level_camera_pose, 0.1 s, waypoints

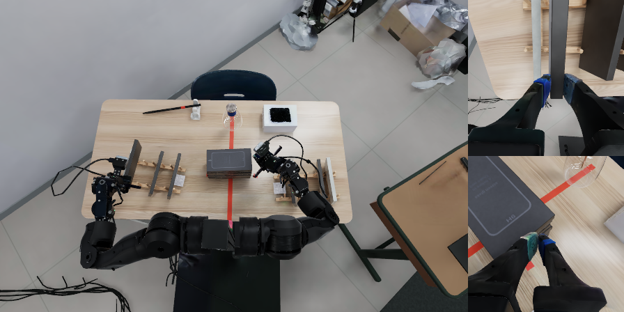R 76 1070 373, -56 65 50, 67 0 75, 0. L -437 1026 258, -9 94 34, 97 15 -17, 13. Camera 1210, -1 94 33, 100 1 0
R519767343444565550567500575000 L391757314491594534597515483013

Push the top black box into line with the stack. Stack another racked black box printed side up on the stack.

R515766341440559554567500574000 L393748314490594533597516483000
